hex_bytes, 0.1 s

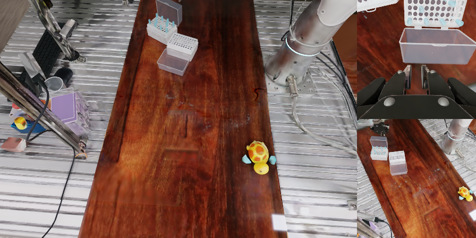R -5 534 845, 15 96 22, -83 0 56, 16. Camera 691, 0 89 45, 100 0 0

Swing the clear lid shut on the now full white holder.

80F81581080188E7E4D62
